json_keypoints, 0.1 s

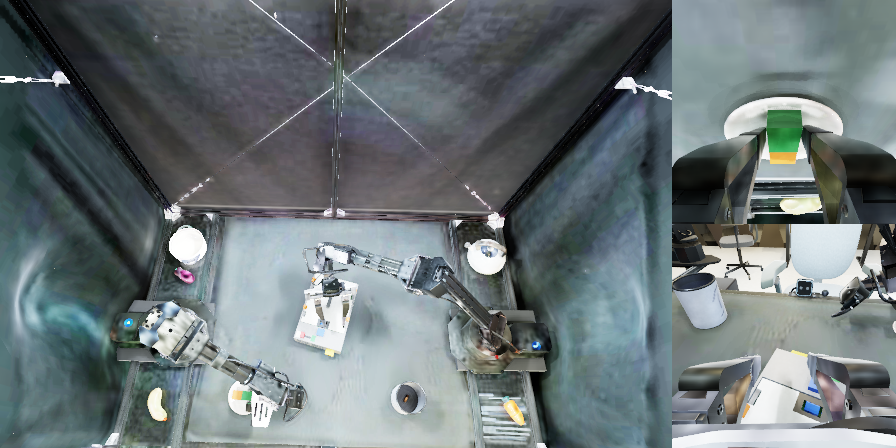R 19 -6 119, -89 -14 -43, -15 99 -1, 44. L -178 232 21, 0 45 -89, -100 3 1, 24. Camera -227 6 1251, 45 -1 -89, 2 -100 2
{"right": {"points": [125.8, 11.3, 169.9, 23.5, -37.5, 119.0, 13.8, 25.6, 118.1]}, "left": {"points": [-178.4, 177.2, 127.9, -199.9, 232.2, 21.1, -155.8, 230.9, 20.7]}}

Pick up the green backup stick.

{"right": {"points": [125.9, 11.3, 169.5, 23.6, -37.7, 118.8, 13.8, 25.8, 117.8]}, "left": {"points": [-177.8, 177.1, 130.6, -192.6, 231.8, 23.7, -162.2, 230.9, 23.4]}}
